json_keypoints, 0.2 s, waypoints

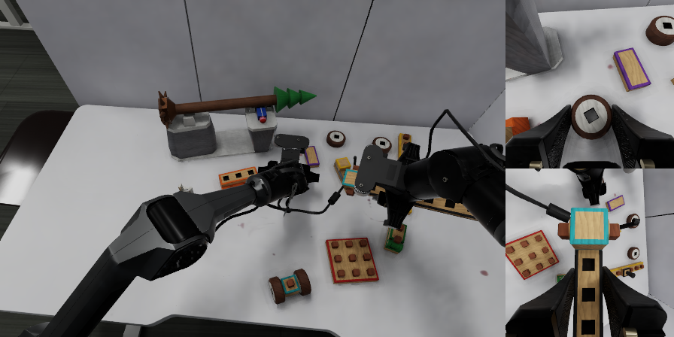R 345 -216 191, 42 11 -90, 90 -22 39, 31. L 484 -49 19, 61 -2 -79, -4 -100 0, 51. Camera 13 -10 697, 57 6 -82, 11 -99 0
{"right": {"points": [295.3, -229.3, 299.3, 322.2, -210.5, 181.0, 368.1, -221.8, 200.8]}, "left": {"points": [411.0, -46.7, 113.9, 482.6, -84.6, 18.5, 485.2, -13.6, 18.7]}}

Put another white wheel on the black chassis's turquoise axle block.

{"right": {"points": [295.3, -229.3, 299.0, 336.0, -213.9, 186.8, 354.2, -218.3, 194.6]}, "left": {"points": [411.1, -46.1, 116.3, 483.2, -63.4, 20.8, 484.3, -33.5, 20.9]}}
